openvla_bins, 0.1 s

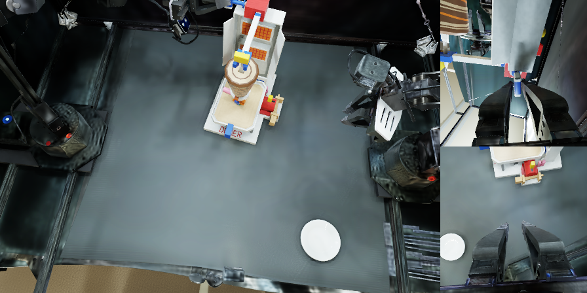R 279 -67 668, -49 11 87, 41 -84 34, 19. L 16 -327 675, 96 28 -10, 29 -81 51, 9. Camera 802, 1 -38 -93

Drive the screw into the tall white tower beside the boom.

128 128 128 128 128 128 78 128 128 128 165 138 124 0
